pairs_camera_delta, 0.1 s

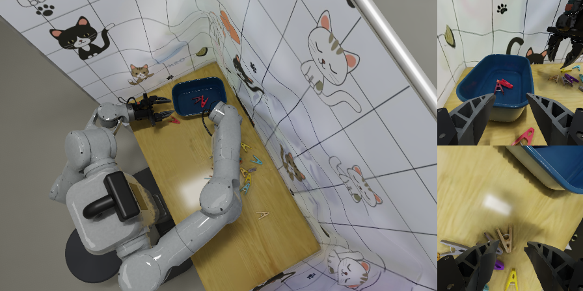R 29 -68 1267, 0 10 99, 61 -79 8, 40. L -208 -168 1257, 89 -20 40, 31 92 -24, 43. Camera 1298, 0 -21 -98

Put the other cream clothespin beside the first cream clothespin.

R: position x=+12 y=+17 z=+9 rotation rx=-6.4 ry=+1.0 rz=-4.9 grip=+1 | L: position x=+0 y=+0 z=+0 grip=+1
